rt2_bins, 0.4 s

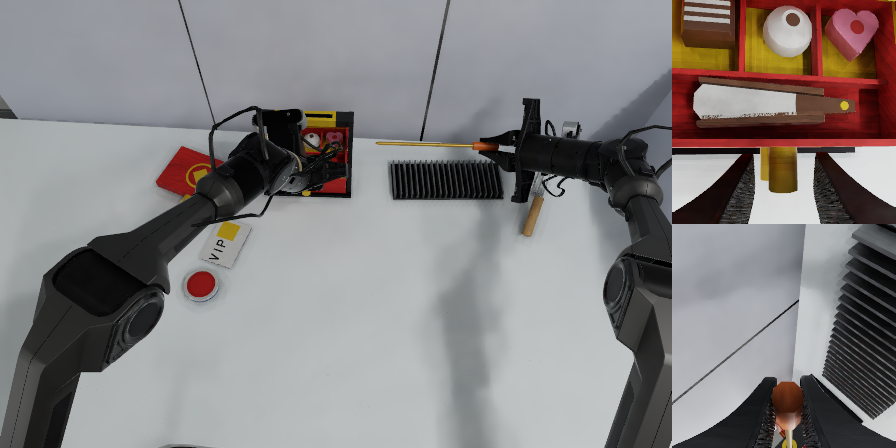R 594 -266 95, 54 65 -54, -70 0 -71, 14. L 528 37 80, 51 -17 -85, 0 -98 19, 31. Camera 11 -37 827, 50 2 -87, 5 -100 0

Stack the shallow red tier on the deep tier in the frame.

0 128 128 128 128 128 128 255 120 128 146 128 128 128 173
